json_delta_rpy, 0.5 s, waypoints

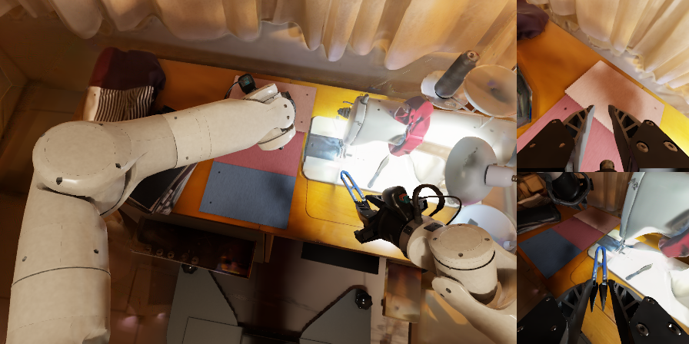R 370 -153 97, 59 39 -71, 56 -83 0, 26. L 602 96 57, 60 14 -79, 48 -85 22, 22. Camera 117 32 800, 39 5 -92, 11 -99 -1

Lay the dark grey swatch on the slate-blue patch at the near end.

{"right": {"position": {"x": 0.0, "y": -0.1, "z": 0.0}, "grip": 0.00}, "left": {"position": {"x": -46.2, "y": 138.2, "z": 4.5}, "rotation": {"roll": 11.8, "pitch": 3.2, "yaw": 32.9}, "grip": 0.28}}
